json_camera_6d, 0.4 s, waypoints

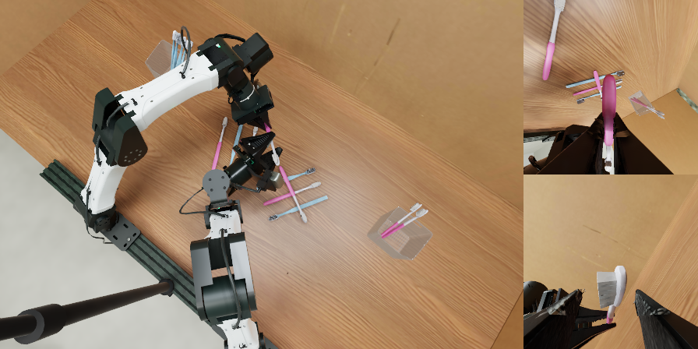R 30 -75 801, 76 -64 12, 32 53 78, 54. L 12 -125 840, 47 55 69, 87 -41 -28, 12. Camera 946, 1 -26 -97
{"right": {"position": [0.030, -0.075, 0.801], "rotation": [0.565, 0.554, -0.612, 0.324, 0.533, 0.782], "gripper": 0.054}, "left": {"position": [0.012, -0.125, 0.840], "rotation": [-0.129, -0.732, 0.669, 0.871, -0.406, -0.277], "gripper": 0.012}}

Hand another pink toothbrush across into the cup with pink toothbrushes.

{"right": {"position": [0.031, -0.076, 0.800], "rotation": [0.565, 0.555, -0.611, 0.324, 0.532, 0.783], "gripper": 0.000}, "left": {"position": [0.013, -0.127, 0.836], "rotation": [-0.127, -0.736, 0.665, 0.868, -0.407, -0.285], "gripper": 0.000}}
